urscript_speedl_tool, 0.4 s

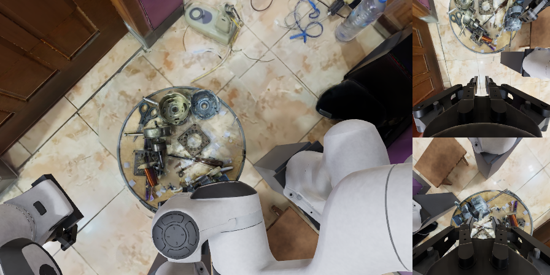R -40 791 -118, 1 100 -1, -100 1 0, 40. L -285 661 -116, 3 100 -1, 63 -2 -78, 17. Camera 982, 0 100 5, 100 0 0

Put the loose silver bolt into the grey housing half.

speedl(in_tool([0.000, -0.001, 0.001, 0.00, 0.00, 0.00]), a=5) # right
rq_move(136) # right
speedl(in_tool([0.000, 0.000, 0.000, 0.00, 0.00, 0.00]), a=5) # left
rq_move(205) # left
